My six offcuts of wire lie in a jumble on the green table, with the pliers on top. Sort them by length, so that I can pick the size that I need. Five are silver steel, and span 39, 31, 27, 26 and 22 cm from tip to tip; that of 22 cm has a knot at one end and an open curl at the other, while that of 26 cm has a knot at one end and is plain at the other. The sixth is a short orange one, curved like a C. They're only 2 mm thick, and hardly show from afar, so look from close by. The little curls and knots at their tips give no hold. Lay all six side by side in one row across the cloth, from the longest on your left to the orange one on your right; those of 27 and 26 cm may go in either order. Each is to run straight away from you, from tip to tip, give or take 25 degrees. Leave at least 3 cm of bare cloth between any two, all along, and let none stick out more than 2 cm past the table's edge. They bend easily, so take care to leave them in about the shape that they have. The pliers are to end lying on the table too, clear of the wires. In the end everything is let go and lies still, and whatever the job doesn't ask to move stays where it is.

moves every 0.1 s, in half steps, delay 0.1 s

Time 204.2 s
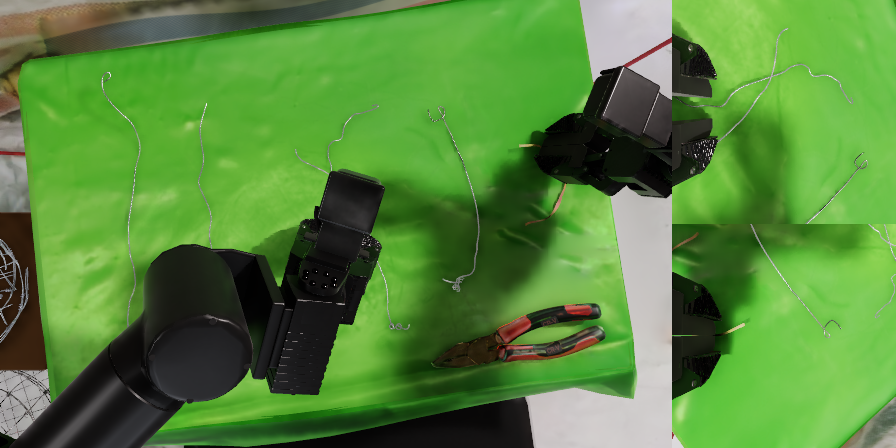C587 R560694282459590517538499592001e620581215 L498695256512592536596499470019e429627186

L500500500
L500500500
L500498500
L498498500
hold
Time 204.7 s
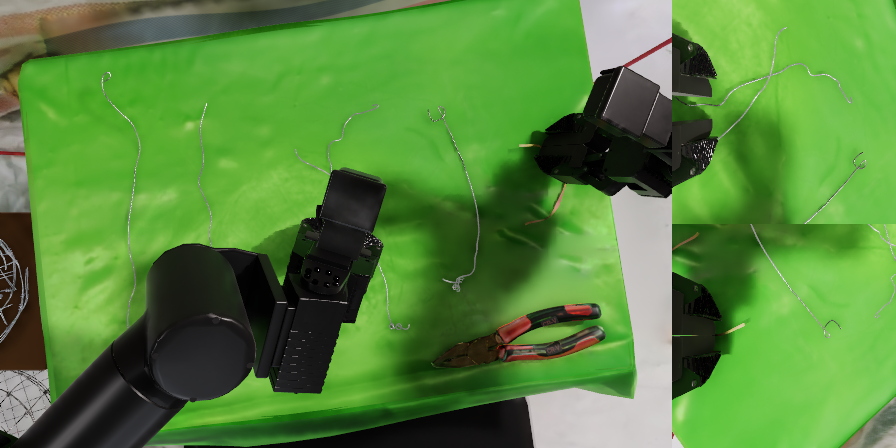C587 R560694282459590517538499592001e620581215 L499695256512592536596499471020e429627186

hold
R500500500500502500520 L498498500500500500480
R500500500500502500520 L498498500500500500480
R498500498500500500516 L498500500500500500486
R498498498500500500507
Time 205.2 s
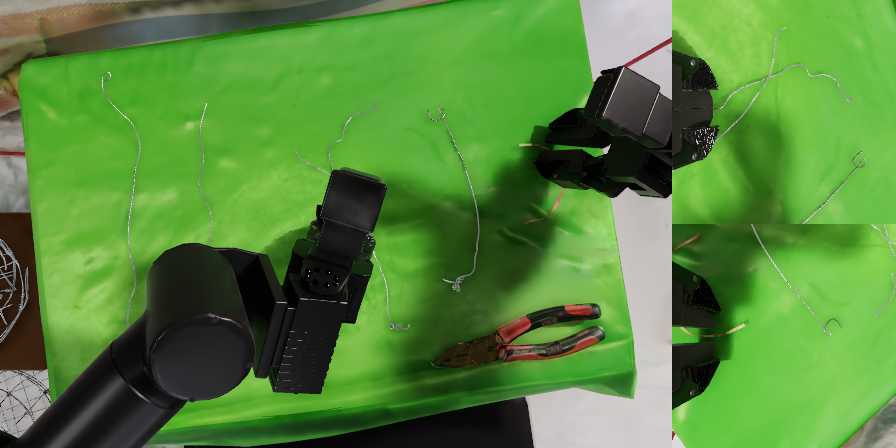C587 R560694282459590518538499592015e620580215 L499695256512592536596499471000e429627186

hold
hold
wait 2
R500474500 L500480500
R500448500 L500460500
R502430498 L501452504
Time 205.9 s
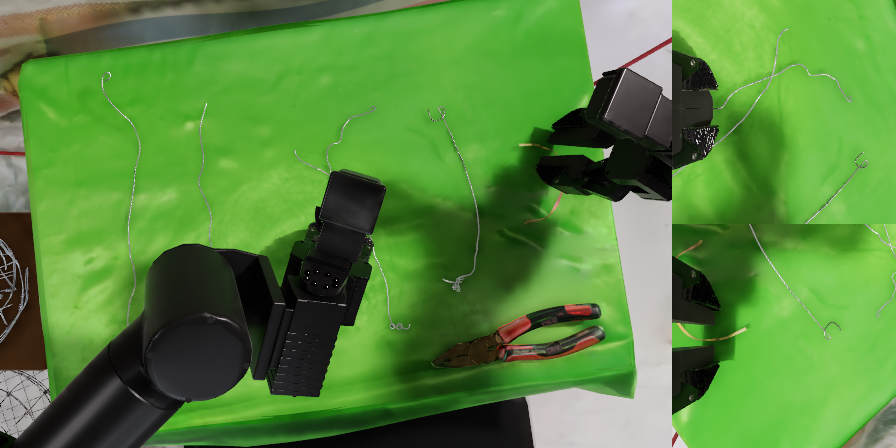C587 R561691281460590517539499592019e621579214 L498693255511593535596500470000e429627186

R506426489 L503456508
R508434487 L503462506
R511440481 L503476504
R513448477 L505488505
R513456479 L504496502e489492507
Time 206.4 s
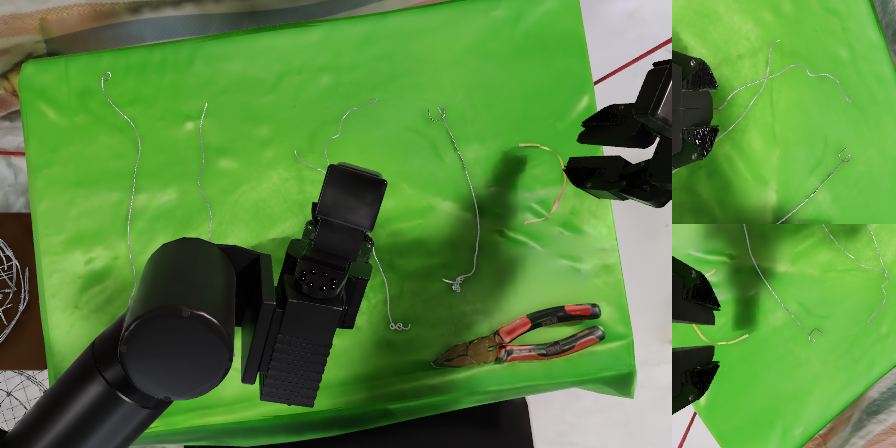C587 R564675277459590518539499592019e627572207 L498686255511593536596500471000e428626188

R508464485 L504496502e487490508
R505476491 L501496504
R505480493 L504496502
R505482493 L504496502
R505482493
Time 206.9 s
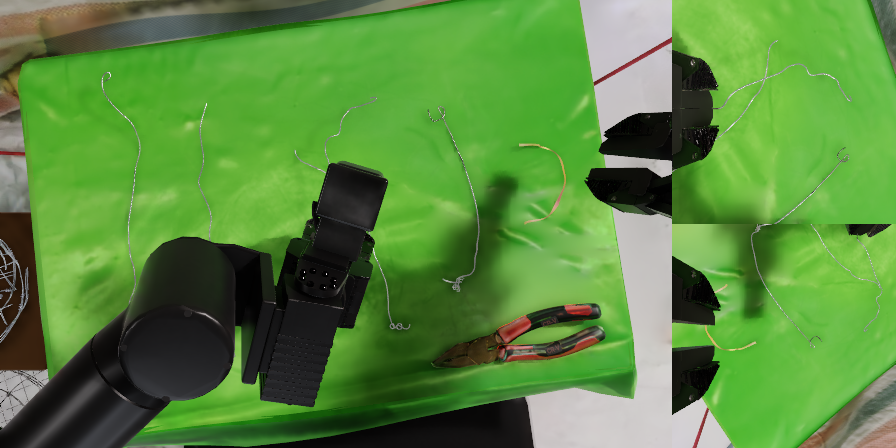C587 R566668273459590518539499592019e631569201 L498685256511593536596500471000e427625189

R505486493
R503488494
R502488496 Le487492506
R502488496 Le487490506
R504488497
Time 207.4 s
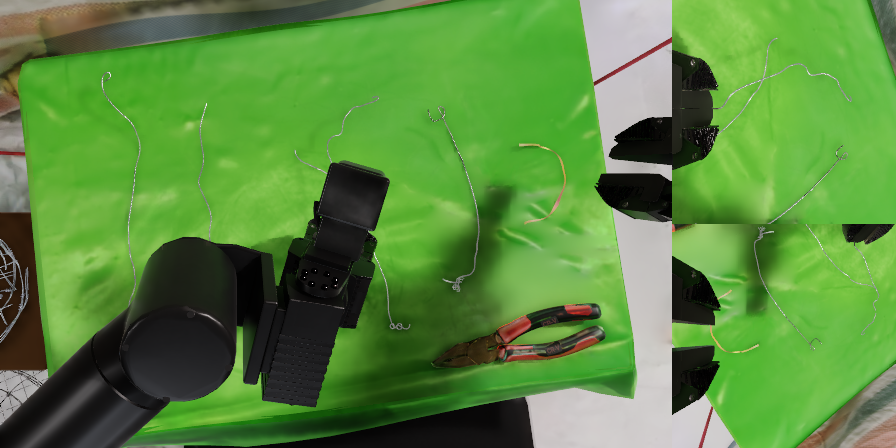C587 R567665272459590518539499592019e632568199 L499685256512593536596499471000e427624189

R504492497
R502496500
hold
hold
hold
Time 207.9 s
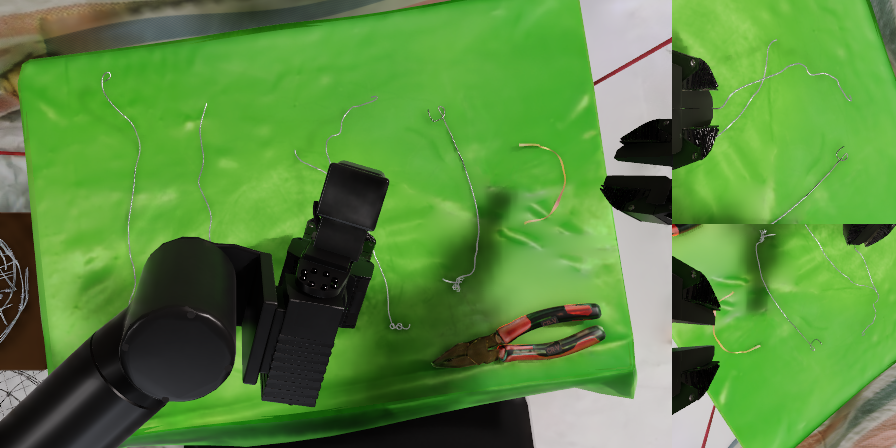C587 R568664271459590518539499592019e633567197 L498685256512593536596499471000e426624189

hold
L484498498500488498500
L466498496500474498500
L457506492500468500500
L461508489498466500500
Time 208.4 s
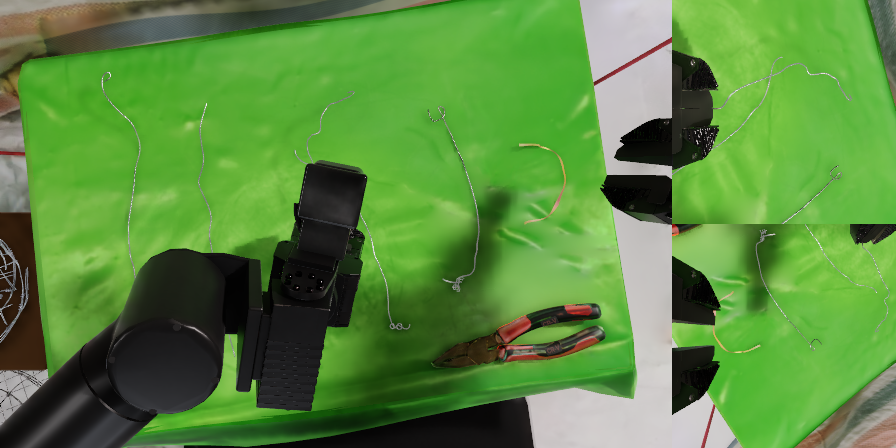C587 R568664271459590518539499592019e633567197 L494684256508592538598499482000e424625186

L465518491498472500500
L473526492500482500500
L479524493500488502500
L489522494
L494522499e492496501
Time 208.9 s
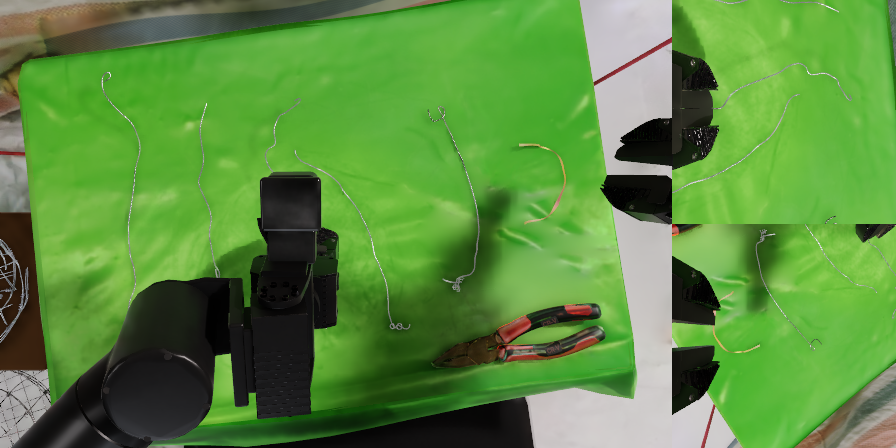C587 R568664271459590518539499592019e633567197 L488688255501592539600499500000e423628180

L496520498e492496503
L496516499
L498516502
L496516501
L498516500
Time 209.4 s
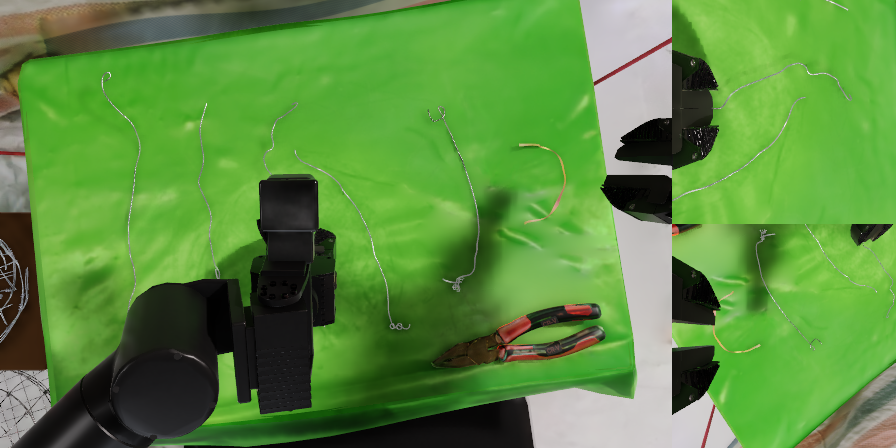C587 R568664271459590518539499592019e633567197 L487693255501592538600499501000e422627180

L498510498
L499506496
L500504498
L500504498
hold
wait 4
